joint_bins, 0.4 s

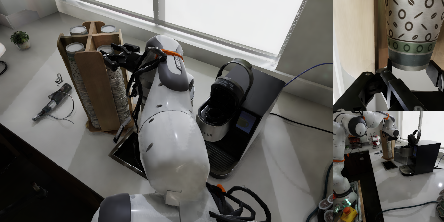R joints -9 26 40 -88 92 130 -117, 669 465 438, 18 98 3, -98 18 0, 55. Camera 139 -6 866, 61 27 -75, 41 -91 0

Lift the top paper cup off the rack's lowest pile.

128 129 128 127 129 128 126 159
